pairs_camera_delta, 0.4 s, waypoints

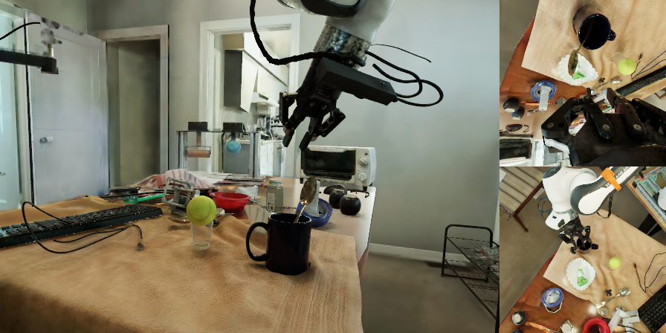R 93 -48 615, -33 81 48, -93 -20 -32, 36. Camera 252, 4 -99 -10

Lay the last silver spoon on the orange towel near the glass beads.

position x=+68 y=+50 z=+3 rotation rx=+14.5 ry=-17.7 rz=+11.3 grip=+1
